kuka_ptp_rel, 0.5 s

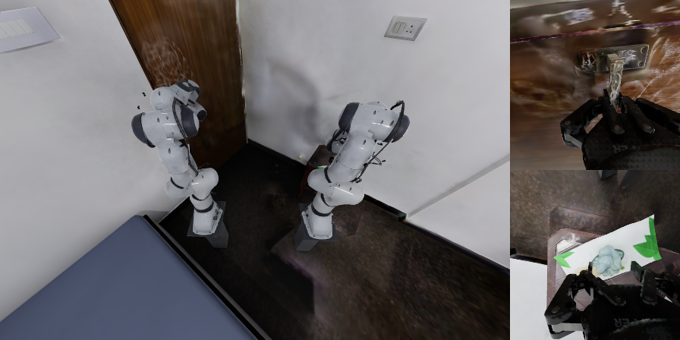R joints -28 1 -2 -157 -1 158 -11, 347 -545 61, 0 0 -100, 34 94 0, 74. L joints 23 -10 -9 -130 132 141 -50, 623 589 468, 73 68 -1, 5 -4 100, 18. Camera -458 3 1034, 62 4 -79, 4 -100 -2

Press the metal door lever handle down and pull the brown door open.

R: PTP_REL {A1 0.20, A2 -14.02, A3 -0.06, A4 -1.22, A5 -0.58, A6 -12.79, A7 0.56}
R: GRIP(74.4)
L: PTP_REL {A1 1.43, A2 0.34, A3 -0.62, A4 -0.54, A5 -5.61, A6 2.54, A7 28.53}
L: GRIP(0.6)
